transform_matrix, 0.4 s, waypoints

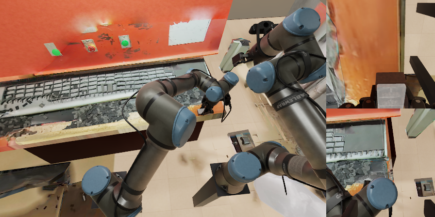R 382 -355 434, 48 2 -88, 2 -100 -1, 88. L 407 -248 27, -1 30 -95, -100 -2 1, 36. Camera -178 41 967, 56 -4 -83, -8 -100 -1
right matrix: 0.877 0.017 0.480 0.382 0.011 -1.000 0.015 -0.355 0.480 -0.008 -0.877 0.434; gripper: 0.088
left matrix: 0.016 -1.000 -0.014 0.407 -0.954 -0.019 0.299 -0.248 -0.299 0.008 -0.954 0.027; gripper: 0.036

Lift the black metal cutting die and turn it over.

left matrix: 0.022 -1.000 -0.009 0.418 -1.000 -0.022 -0.016 -0.235 0.016 0.009 -1.000 0.067; gripper: 0.000
